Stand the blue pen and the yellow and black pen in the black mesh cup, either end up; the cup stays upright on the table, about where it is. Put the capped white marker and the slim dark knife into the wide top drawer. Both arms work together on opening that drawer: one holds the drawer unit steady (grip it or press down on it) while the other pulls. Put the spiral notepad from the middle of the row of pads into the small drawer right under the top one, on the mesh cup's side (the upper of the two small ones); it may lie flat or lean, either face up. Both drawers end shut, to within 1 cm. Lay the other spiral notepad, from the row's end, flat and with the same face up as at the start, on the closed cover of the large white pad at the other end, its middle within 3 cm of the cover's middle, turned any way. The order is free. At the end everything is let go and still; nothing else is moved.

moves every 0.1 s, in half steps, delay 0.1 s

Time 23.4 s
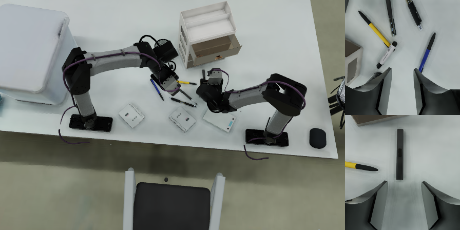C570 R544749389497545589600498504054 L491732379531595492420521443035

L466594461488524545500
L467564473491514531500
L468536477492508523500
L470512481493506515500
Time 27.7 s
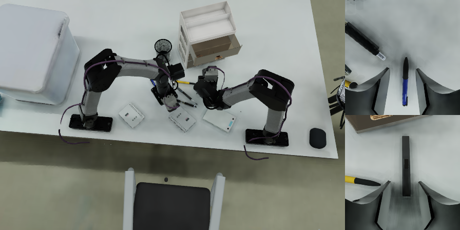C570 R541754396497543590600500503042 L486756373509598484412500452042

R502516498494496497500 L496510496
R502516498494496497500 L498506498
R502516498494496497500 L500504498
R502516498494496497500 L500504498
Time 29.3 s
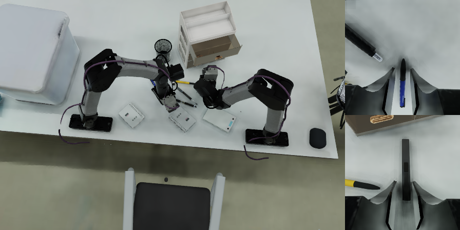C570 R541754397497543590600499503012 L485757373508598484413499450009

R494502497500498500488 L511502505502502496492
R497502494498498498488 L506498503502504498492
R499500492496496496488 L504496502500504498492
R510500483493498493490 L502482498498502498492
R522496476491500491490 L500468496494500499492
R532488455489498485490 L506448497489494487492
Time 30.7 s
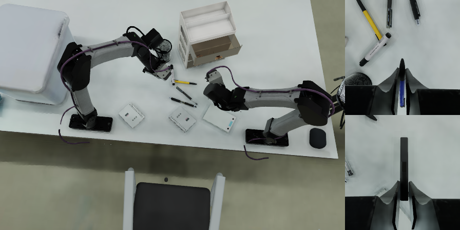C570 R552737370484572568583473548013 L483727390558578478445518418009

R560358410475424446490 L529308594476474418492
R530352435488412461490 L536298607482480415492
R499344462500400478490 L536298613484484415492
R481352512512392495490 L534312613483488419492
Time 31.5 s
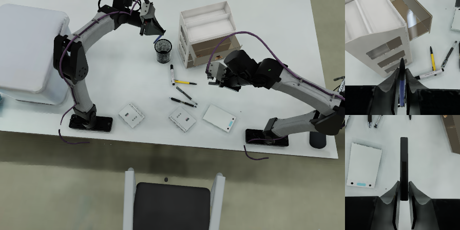C570 R553703370454583532513471595012 L490694424597521486483511402009

R500376588526396522490 L529504558474504478492
R499400599522418518490 L513488537491504485492
R502418606519438514490 L502474522501502488492
R507454598511456507490 L497460514509502489492
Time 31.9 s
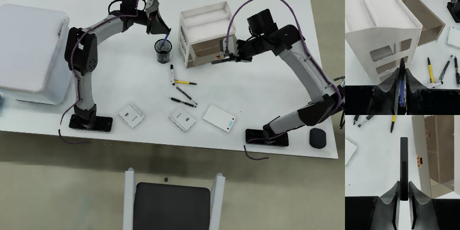C570 R556690392439577517484467593013 L495702429597514482483494402009

R510482587502466500490 L495460512511502489492
R514500583500474496490 L493464511511502491492
R514504587499480494490 L493468511509502493492
R506500586508488497490 L493472511509500493492
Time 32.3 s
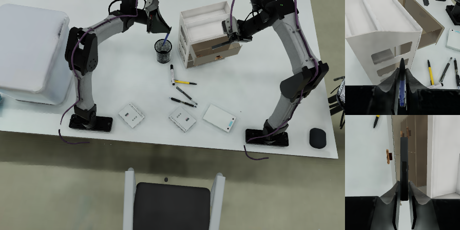C570 R558693412438578507474471592013 L495700429598512482482495402009

R495494579518492500490 L493472511509500493492
R495490533514492501490 L493472511510500495492
R498484500510494501490 L497478506508500495492
R499472492510494501490 L498480502506500497492
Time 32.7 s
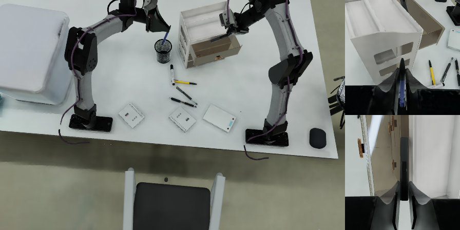C570 R557698421438578506472471592013 L494699431598511482482497402009

R501472492510496501490 L502482502
R501470492512496501490 L502484502
R501470492512496501490 L500486500
R499470492512496501490 L500492498
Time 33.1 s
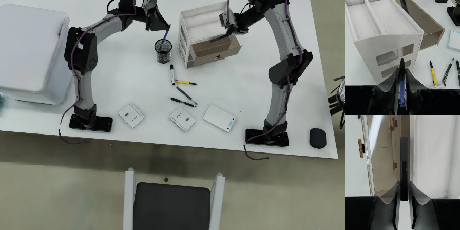C570 R557698421438578505472472592013 L494697431598510482482499402009

R499468494512496501490 L500496498
R499468494512498501490 L500496498
R499468494512498501490 L500496498
R499470494510498501490 L500496498
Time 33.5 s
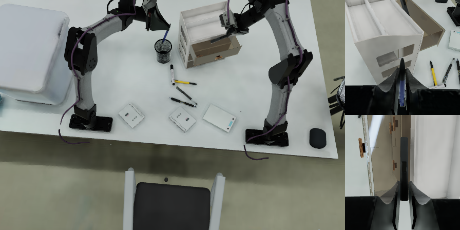C570 R558697421438578506471470591013 L494697431598510482482499402009

R502480496508500499490 L500496498
R502496500 L500496498
R500504504 L500496498
R501508506 L500496498
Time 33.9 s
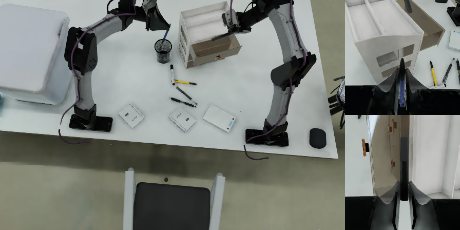C570 R558694419437577508471467590013 L494697431598510482482499402009

R501506506 L500496498
R501506506 L500496498
R501506506 L500496498
R501506506 L500494498
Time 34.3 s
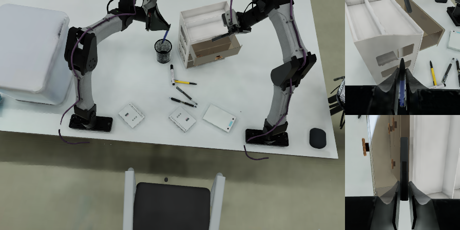C570 R558694420438578508471467590013 L494698431598510482482499402009

R501504506 L500494498
R498504504 L500496500
R498504504
R498504502
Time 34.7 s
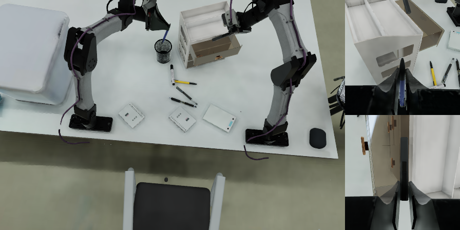C570 R559694420438578509471467590013 L494697431598510482482499402009

R498504502
R498504502
R498504500
R500530500
R500552498496500500490
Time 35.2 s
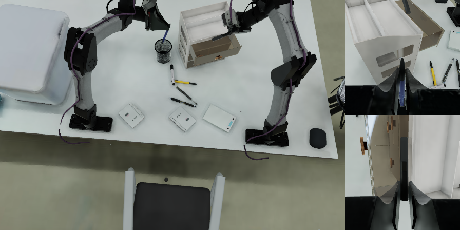C570 R558695420438578509471467590013 L494697431598510482482499402009

R502544498
R498516504509500505490
R497496508515500507490
R498496504515500507490
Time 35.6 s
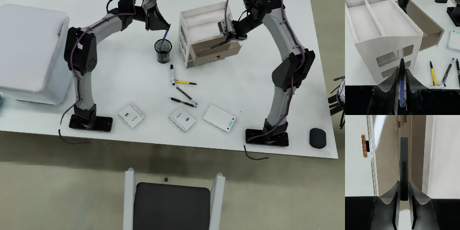C570 R559708419440580503470474592013 L494697431598510482482499402009

R498494504513500507490
R498490504511500505490
R498486504511500505490
R500492500508500503490
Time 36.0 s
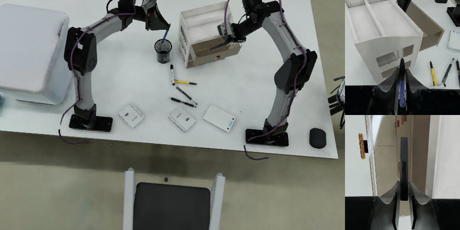C570 R558710420439579506471470591013 L494697431598510482482499402009

R502498496506500503490
R502502496
R502508498
R502510498
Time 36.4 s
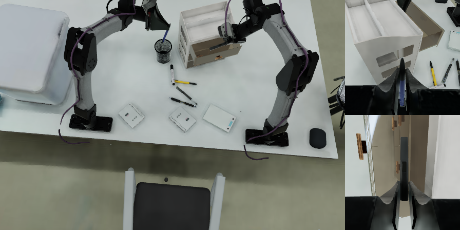C570 R558710420438578508471467590013 L494697431598510482482499402009

R504508496
R505506493
R507504491
R507504489
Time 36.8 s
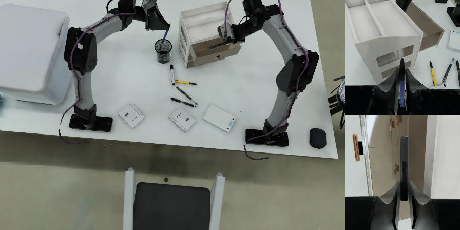C570 R558711421437577509471466589013 L494697431598510482482499402009

R507504491
R507504491
R505504491
R503502494
